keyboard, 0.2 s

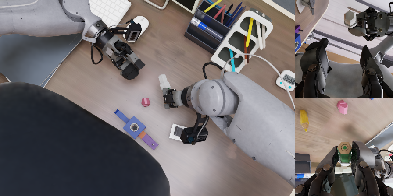R 63 769 138, -40 90 14, -91 -38 -18, 21. L -29 771 224, 74 14 -65, 32 -93 17, 50. Camera 967, 0 98 18, 100 0 0

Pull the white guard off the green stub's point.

R> a8 r3 w5 i1 q1 j1 x21 L> d4 r2 w4 k2
